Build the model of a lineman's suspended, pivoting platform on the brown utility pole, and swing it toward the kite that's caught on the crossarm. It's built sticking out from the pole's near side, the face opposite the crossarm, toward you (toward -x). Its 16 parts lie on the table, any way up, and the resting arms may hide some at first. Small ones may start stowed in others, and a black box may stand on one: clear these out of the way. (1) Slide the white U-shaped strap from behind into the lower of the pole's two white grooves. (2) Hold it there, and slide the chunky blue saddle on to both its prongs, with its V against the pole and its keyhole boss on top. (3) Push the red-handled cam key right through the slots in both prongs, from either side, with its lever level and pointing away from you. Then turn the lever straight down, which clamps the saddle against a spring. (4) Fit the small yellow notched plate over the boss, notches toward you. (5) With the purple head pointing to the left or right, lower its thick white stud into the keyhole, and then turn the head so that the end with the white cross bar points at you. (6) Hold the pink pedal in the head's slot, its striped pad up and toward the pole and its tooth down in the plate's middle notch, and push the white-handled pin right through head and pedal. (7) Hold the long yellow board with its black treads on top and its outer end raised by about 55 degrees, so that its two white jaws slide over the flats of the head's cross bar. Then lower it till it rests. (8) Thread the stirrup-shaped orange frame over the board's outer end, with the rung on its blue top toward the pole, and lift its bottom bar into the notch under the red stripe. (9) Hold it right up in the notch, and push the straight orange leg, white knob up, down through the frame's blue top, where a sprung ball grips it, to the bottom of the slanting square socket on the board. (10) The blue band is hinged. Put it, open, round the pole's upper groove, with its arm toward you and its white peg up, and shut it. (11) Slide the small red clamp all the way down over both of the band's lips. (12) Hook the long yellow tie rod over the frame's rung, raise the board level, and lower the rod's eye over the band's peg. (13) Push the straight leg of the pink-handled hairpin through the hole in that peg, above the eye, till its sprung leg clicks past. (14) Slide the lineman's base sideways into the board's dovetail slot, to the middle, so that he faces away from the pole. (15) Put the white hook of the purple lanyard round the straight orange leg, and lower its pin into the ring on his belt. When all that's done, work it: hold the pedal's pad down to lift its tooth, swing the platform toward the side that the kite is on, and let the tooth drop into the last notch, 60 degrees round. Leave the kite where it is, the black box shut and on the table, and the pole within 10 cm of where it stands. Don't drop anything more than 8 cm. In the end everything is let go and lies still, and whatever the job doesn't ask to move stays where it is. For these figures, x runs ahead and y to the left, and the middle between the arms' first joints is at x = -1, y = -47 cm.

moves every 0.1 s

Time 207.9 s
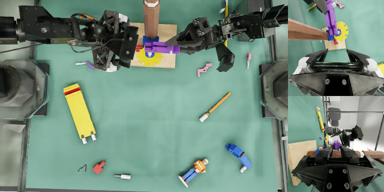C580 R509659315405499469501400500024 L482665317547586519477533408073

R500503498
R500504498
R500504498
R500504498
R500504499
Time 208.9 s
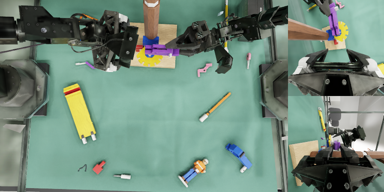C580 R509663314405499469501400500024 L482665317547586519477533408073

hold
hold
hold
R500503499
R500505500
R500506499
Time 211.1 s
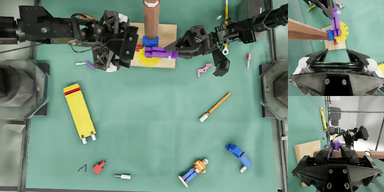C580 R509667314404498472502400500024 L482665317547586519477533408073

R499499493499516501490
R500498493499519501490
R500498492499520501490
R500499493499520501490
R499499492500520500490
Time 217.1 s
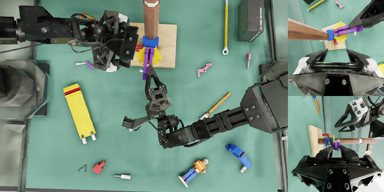C580 R498667302474496596501400496024 L482665317547586519477533408073

hold
R500499500500500500516
R500500500500500500516
R500500500500500500512
hold
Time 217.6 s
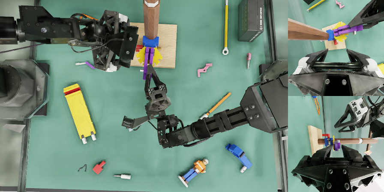C580 R498667303474496596501400496038 L482665317547586519477533408073

hold
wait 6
R503500487 L488498499497495498500
R506501475 L476496498495490496500
R507501470 L464496497493486495500
R505499470 L459496498492484495500
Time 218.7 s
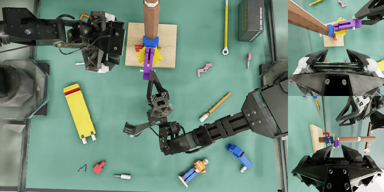C580 R500667297475497597501400497038 L474663315549585520490528405073

R503500481 L472499499494489497500
R502495487 L471500499494488498500
R503491488 L464501498492486497500
R502492489 L472501498494489498500
R501487485500498501500 L470501499494488498500
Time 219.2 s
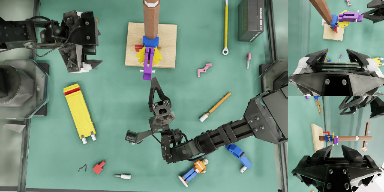C580 R501666292475496597500400496038 L462660314552583521509519402073

R499481484499497502500 L464502497493486498500
R499482487499497502500 L472503498494490499500
R492480491498494505500 L471502498494489498500
R486479495497491506500 L465503497492486498500
R476475499496487508500 L462502497492485497500
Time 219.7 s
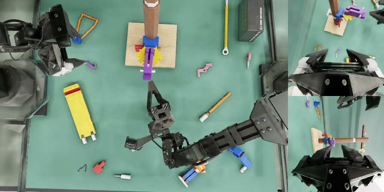C580 R497661289467497594503400498038 L449658313554581523528509404073

R470475502495484509500 L464503498492486498500
R466474505495482509500 L470504498493489499500
R465473506495480509500 L475504498494490500500
R477479504497486506500 L484506498495494501500
R478478502498485506500 L491507499497497502500
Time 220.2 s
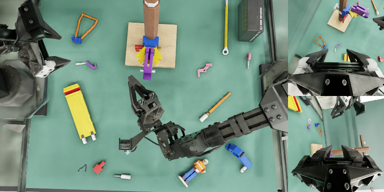C580 R483653290445499584513401507038 L438656312555580525541500409073

R473475499497482506500 L496508501498498503500
R470469498497478506500 L498508500498499503500
R471467498497477505500 L498509500499500504500
R474468496498477504500 L498508500499500503500
R476469494499477503500 L498507500499500503500
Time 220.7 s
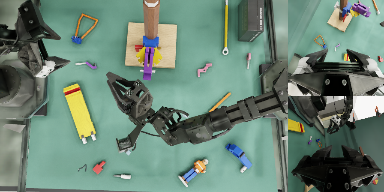C580 R470643288422498562516403517038 L438657312554581524542500409073

R481470491500476501500 L499505500
R484471491500476499500 L500503501
R489473491501477497500
R493478491502478495500
R499483493503479492500
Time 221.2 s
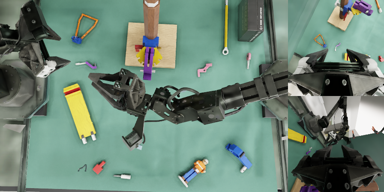C580 R463634284405501531505402520038 L437658312552582524542500409073

R503487494504480490500
R509493497505481488500
R513498500505483486500
R519505504506485483500
R523510507507487482500
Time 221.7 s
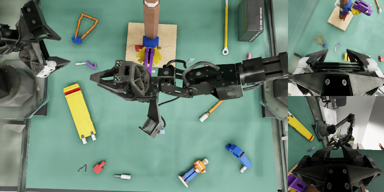C580 R466633284402520505480402510039 L438658312553582524542500409073

R529516511507490481500
R532522514508492479500
R532520520507495480500
R530522526506497480500
R522517521504499485500
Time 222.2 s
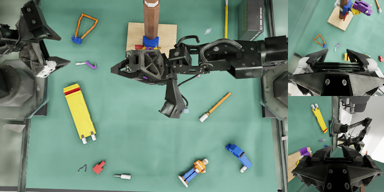C580 R478641292412547499453412495038 L438658312553582524542500409073

R524518520503500486500
R527519519503500485500
R527520519503501485500
R528521520502501485500
R530522520502502485500
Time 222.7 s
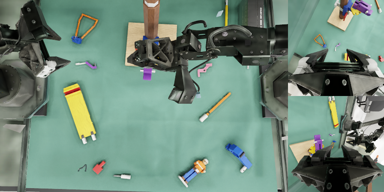C580 R488648301424565503435425490038 L438658312553582524542500409073

R531523520502502485500
R532525519501502484500
R533526518500502484500
R534525518500502484500
R535525517500502484500
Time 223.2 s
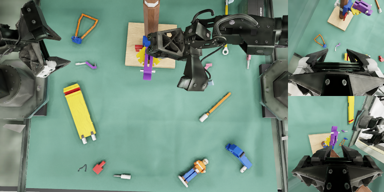C580 R502658310441580507420441490038 L438658312553582524542500409073

R536527515499501483500
R537528514498501483500
R525519509498501489500
R526521506497501489500
R530524505496501487500
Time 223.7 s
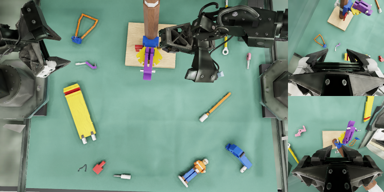C580 R513666316457590507410457492039 L438658312553582524542500409073

R533525506495501486500
R535526505494501485500
R538528503492501484500
R537528501492501485500
R539530498490500484500
